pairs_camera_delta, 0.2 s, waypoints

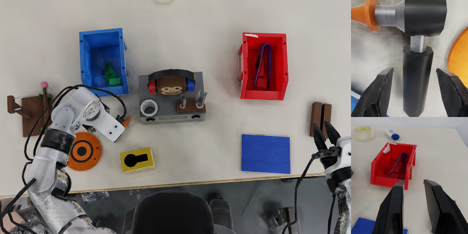R 324 23 761, -18 -85 50, 98 -17 6, 20. L -204 14 926, -1 25 97, -62 76 -20, 47. Camera 922, 0 -26 -97

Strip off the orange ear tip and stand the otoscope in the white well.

R: position x=+0 y=+0 z=+0 rotation rx=+0.0 ry=-0.1 rz=+0.0 grip=-1 | L: position x=+0 y=+4 z=+7 rotation rx=-0.4 ry=+0.1 rz=-0.3 grip=-2
